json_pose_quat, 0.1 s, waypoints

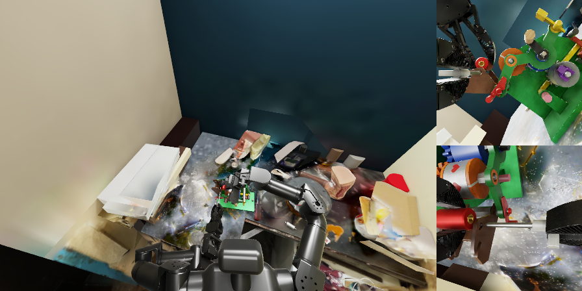R 522 35 221, 33 40 -85, 15 87 47, 30. L 392 75 206, 99 -16 -1, 13 81 -57, 13. Camera -75 76 1192, 70 -1 -71, -2 -100 0
{"right": {"position": [0.522, 0.035, 0.221], "rotation": [0.145, 0.112, 0.957, 0.227], "gripper": 0.030}, "left": {"position": [0.392, 0.075, 0.206], "rotation": [0.653, -0.156, 0.692, -0.266], "gripper": 0.013}}

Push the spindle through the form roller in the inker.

{"right": {"position": [0.523, 0.040, 0.218], "rotation": [0.150, 0.116, 0.955, 0.226], "gripper": 0.000}, "left": {"position": [0.392, 0.075, 0.207], "rotation": [0.653, -0.158, 0.692, -0.265], "gripper": 0.000}}
